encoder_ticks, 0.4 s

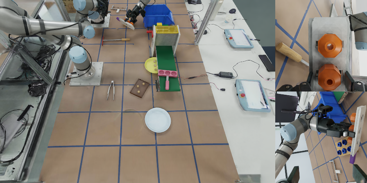R joints 119 -124 147 -175 -67 76, 227 21 365, 52 73 -44, -25 -36 -90, 88. L joints -85 -110 -109 -109 55 81, 337 114 149, -65 -63 -43, -42 -18 89, 54. Camera 427 -1124 998, 0 50 -87, 100 -1 -1
3399,633,3719,62,1289,2918,88,1081,802,806,808,2678,2969,54

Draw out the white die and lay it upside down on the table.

3399,633,3719,62,1289,2918,88,971,816,813,1140,2884,2966,15
